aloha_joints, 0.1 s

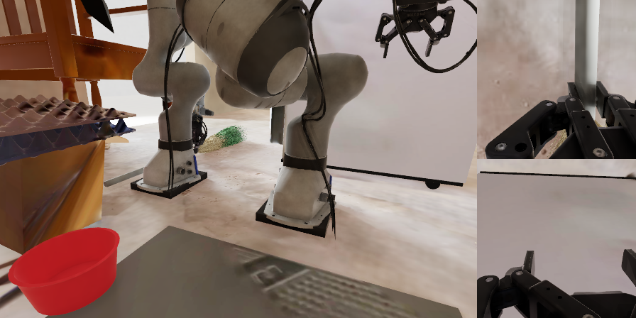R joints -17 -92 -35 -157 -23 93 -29, 140 -430 403, 47 1 -88, -2 100 0, 87. L joints 19 0 7 -168 12 160 18, 267 352 31, -14 1 -99, 5 100 0, 22. Camera -666 -350 333, 86 43 -29, 44 -90 0
[0.331, -0.006, 0.117, -2.934, 0.204, 2.789, 0.318, 0.25, -0.292, -1.608, -0.603, -2.740, -0.404, 1.625, -0.499, 1.00]

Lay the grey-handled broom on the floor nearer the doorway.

[0.295, 0.025, 0.085, -2.812, 0.129, 2.694, 0.327, 0.00, -0.292, -1.608, -0.603, -2.740, -0.404, 1.625, -0.499, 1.00]
